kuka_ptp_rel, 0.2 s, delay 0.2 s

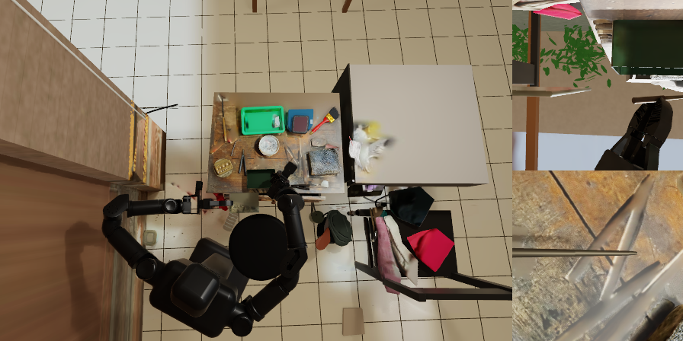R joints 75 -157 -80 -58 -157 38 -58, 664 -114 92, 46 3 -89, -15 -98 -11, 9. L joints 98 106 66 -126 152 4 -25, 410 64 66, 46 -89 0, 0 0 100, 4. Camera 393 -97 1499, 16 8 -98, 44 -90 0

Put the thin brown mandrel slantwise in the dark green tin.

R: PTP_REL {A1 -3.58, A2 -6.68, A3 6.00, A4 6.74, A5 27.55, A6 8.32, A7 38.39}
R: GRIP(0.0)
L: GRIP(0.0)
